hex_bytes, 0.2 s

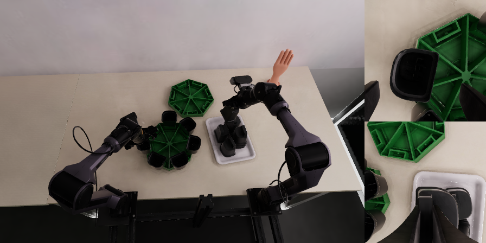R 211 784 539, -31 89 33, 93 22 28, 11. L -179 867 417, 2 96 27, 92 -13 37, 90. Camera 1010, -1 86 50, 100 1 0

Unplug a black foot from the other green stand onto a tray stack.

7E887381274781271BFFF7E27E485286E8958EE189
